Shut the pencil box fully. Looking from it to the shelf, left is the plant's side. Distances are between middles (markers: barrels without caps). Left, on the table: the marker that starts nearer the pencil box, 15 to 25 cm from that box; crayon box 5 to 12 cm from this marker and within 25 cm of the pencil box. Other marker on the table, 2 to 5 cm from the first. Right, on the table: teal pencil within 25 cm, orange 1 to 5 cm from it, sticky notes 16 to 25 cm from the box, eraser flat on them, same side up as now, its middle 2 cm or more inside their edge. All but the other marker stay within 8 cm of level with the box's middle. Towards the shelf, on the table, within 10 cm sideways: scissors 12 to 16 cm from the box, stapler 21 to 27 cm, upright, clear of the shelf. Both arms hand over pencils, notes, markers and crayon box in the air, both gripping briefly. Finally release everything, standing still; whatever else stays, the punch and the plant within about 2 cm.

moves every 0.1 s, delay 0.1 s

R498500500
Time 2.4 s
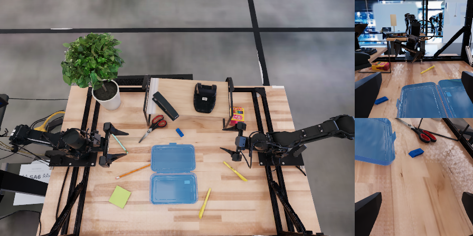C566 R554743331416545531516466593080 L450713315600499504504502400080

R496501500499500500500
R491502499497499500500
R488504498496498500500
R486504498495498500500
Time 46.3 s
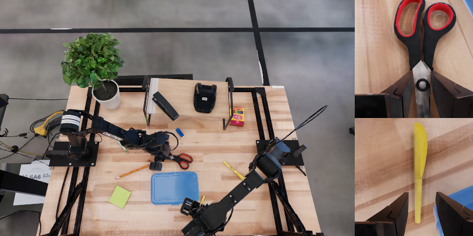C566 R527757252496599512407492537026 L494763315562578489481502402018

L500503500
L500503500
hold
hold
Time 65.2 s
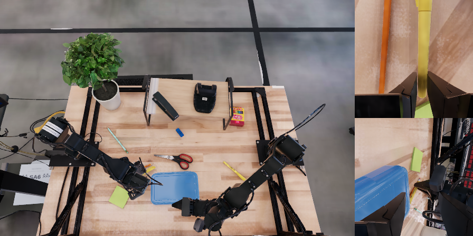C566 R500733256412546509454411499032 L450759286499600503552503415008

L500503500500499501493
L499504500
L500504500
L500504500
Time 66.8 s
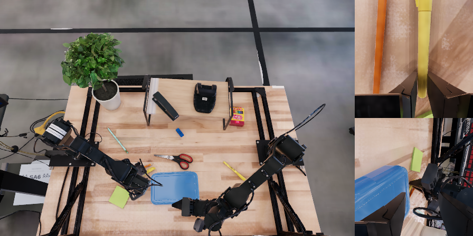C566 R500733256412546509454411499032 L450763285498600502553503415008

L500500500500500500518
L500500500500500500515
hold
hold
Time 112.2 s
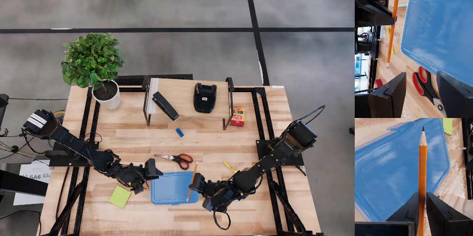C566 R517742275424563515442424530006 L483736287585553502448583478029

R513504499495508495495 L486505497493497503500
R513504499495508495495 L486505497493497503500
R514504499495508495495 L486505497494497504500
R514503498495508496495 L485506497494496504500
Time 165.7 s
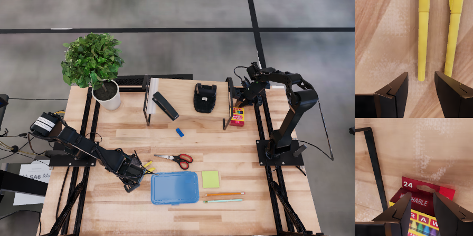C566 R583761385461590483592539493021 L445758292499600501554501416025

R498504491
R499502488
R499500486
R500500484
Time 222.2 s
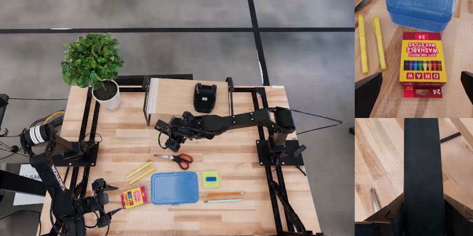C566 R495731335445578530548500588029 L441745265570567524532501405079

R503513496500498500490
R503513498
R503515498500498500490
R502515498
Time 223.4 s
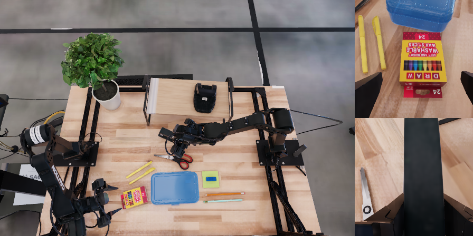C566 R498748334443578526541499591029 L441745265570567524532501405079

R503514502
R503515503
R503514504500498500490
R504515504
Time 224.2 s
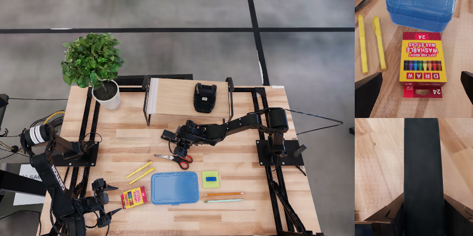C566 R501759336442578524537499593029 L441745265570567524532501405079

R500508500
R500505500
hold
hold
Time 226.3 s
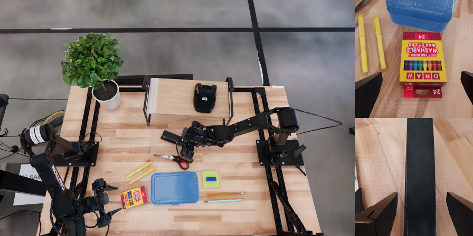C566 R509755333442578524537499593048 L441745265570567524532501405079

R508494497
R510492496
R511490495
R509492496
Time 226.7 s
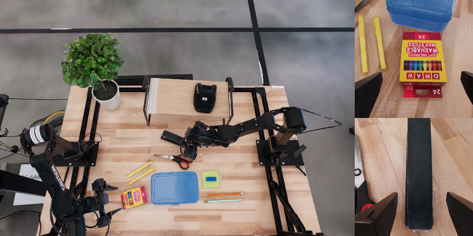C566 R512752332442578524537499593048 L441745265570567524532501405079

R508491496499500499532
R507489496499500499532
R507488496500500500521
R507488496
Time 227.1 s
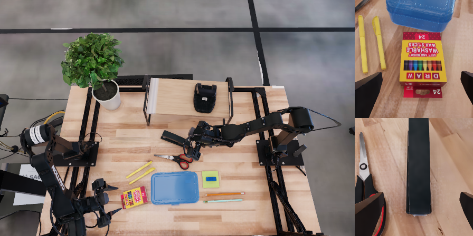C566 R515748330443579523537499593077 L441745265570567524532501405079

R507488496
R507488496
R507487496
R506490496
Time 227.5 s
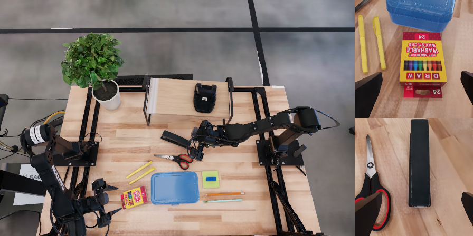C566 R517743329442578523536499593080 L441745265570567524532501405079

R504494498
R502496499
R501497499
R500498500
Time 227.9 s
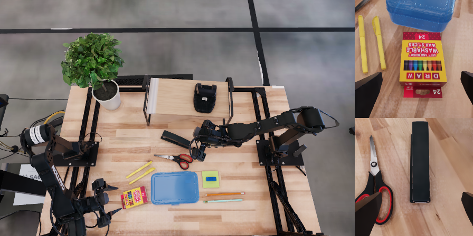C566 R519740328442578523537499593080 L441745265570567524532501405079

hold
hold
hold
hold
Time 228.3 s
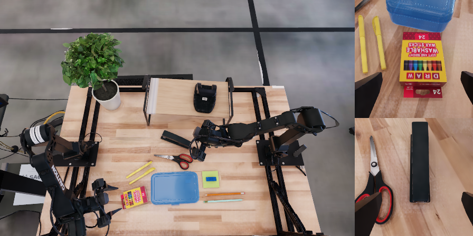C566 R519740328442578523537499593080 L441745265570567524532501405079

hold
hold
hold
hold
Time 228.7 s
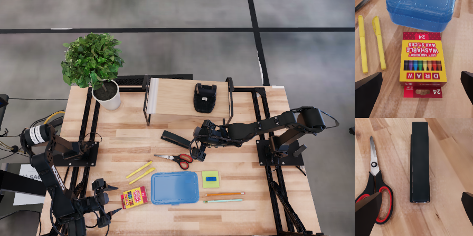C566 R519740328442578523537499593080 L441745265570567524532501405079

hold
hold
hold
hold
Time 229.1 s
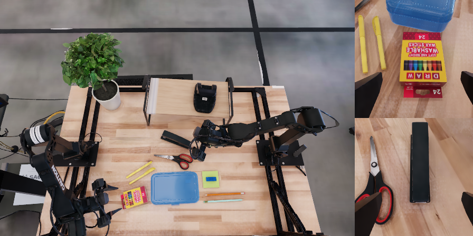C566 R519740328442578523537499593080 L441745265570567524532501405079

done
